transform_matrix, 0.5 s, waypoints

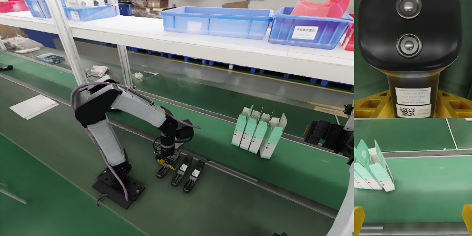R 274 -321 307, 84 2 -55, 1 -100 -2, 94. L 163 157 20, -1 2 -100, 0 -100 -2, 35. Camera -233 -110 636, 69 39 -61, 49 -87 0
right matrix: 0.546 0.011 0.838 0.274 -0.014 -1.000 0.023 -0.321 0.838 -0.024 -0.545 0.307; gripper: 0.094
left matrix: 1.000 -0.002 -0.009 0.163 -0.001 -1.000 0.015 0.157 -0.009 -0.015 -1.000 0.020; gripper: 0.035

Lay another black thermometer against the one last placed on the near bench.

right matrix: 0.545 0.012 0.838 0.274 -0.013 -1.000 0.023 -0.321 0.838 -0.024 -0.545 0.307
left matrix: 1.000 0.003 -0.004 0.163 0.003 -1.000 0.016 0.155 -0.004 -0.016 -1.000 0.020; gripper: 0.024
